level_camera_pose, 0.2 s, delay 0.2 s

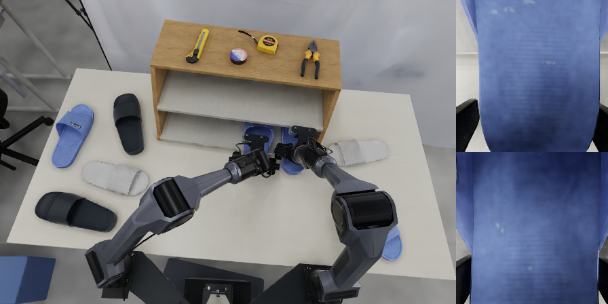R 259 859 389, 7 91 42, 98 1 -17, 98. L 110 858 353, 6 93 36, 99 0 -15, 91. Camera 893, 3 91 42, 100 -3 0
R565715347507591542598501483098 L527715338506593536599500485091

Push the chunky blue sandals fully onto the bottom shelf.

R562713332509591541598501478099 L525712328515589543594500467092
